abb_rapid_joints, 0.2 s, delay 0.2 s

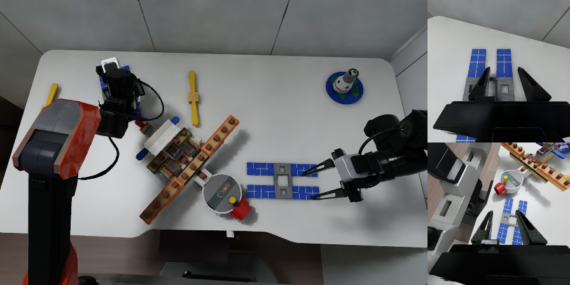R joints -3 121 -79 67 53 -118, 276 -185 154, -24 77 -59, 96 28 -3, 45. L joints -6 146 -78 -40 24 -15, 584 335 24, 80 33 -50, 38 -92 0, 57. Camera 178 23 690, 32 2 -95, 8 -100 0
T_ROB_R: MoveAbsJ [-3.0,120.5,-78.7,66.7,53.4,-117.6], vmax, fine, tool0;
T_ROB_R: g_MoveTo 44.6;
T_ROB_L: MoveAbsJ [-6.5,146.1,-77.6,-39.5,23.7,-15.3], vmax, fine, tool0;
T_ROB_L: g_MoveTo 56.6;

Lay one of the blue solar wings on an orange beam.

T_ROB_R: g_MoveTo 44.4;
T_ROB_L: MoveAbsJ [-5.9,149.6,-80.5,-40.6,22.9,-14.5], vmax, fine, tool0;
T_ROB_L: g_MoveTo 57.4;
